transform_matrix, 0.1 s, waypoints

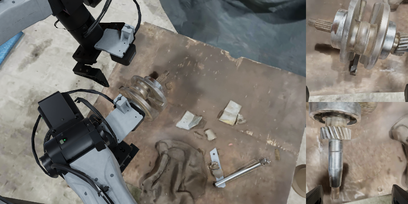R 263 47 115, 39 1 -92, -20 -97 -9, 74. L 417 129 155, 2 -43 -90, -100 -2 -1, 98. Camera 149 -101 704, 37 18 -91, 43 -90 0
right matrix: 0.898 -0.202 0.390 0.263 -0.223 -0.975 0.009 0.047 0.378 -0.095 -0.921 0.115; gripper: 0.074
left matrix: 0.011 -1.000 0.021 0.417 -0.901 -0.019 -0.434 0.129 0.435 -0.014 -0.901 0.155; gripper: 0.098

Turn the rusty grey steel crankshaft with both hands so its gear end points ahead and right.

right matrix: 0.882 -0.224 0.415 0.266 -0.252 -0.968 0.013 0.065 0.399 -0.116 -0.910 0.114; gripper: 0.073
left matrix: -0.113 -0.993 -0.025 0.421 -0.878 0.112 -0.465 0.112 0.465 -0.030 -0.885 0.153
